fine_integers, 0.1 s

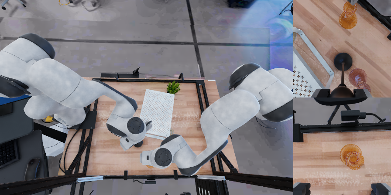R -294 -38 169, 1 -2 -100, 3 100 -2, 67. L -179 79 218, 1 -1 -100, -66 75 -1, 25. Camera -324 60 1050, 44 -4 -90, 0 -100 4
-29375,-3754,16884,525,31300,-313,6727,-17859,7906,21783,-11047,29326,-152,2527

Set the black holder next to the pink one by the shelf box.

-30561,-1602,15365,-434,31389,-38,6785,-17594,7610,21813,-10792,29504,-66,1536
